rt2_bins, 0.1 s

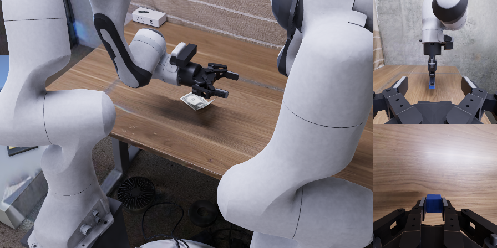R 463 -226 89, 0 16 -99, -2 99 16, 24. L 450 11 192, 1 -100 0, -100 -1 0, 85. Camera -392 -235 864, 66 30 -69, 42 -91 0

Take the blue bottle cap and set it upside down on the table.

0 128 128 120 123 127 128 255 128 128 128 128 128 128 1
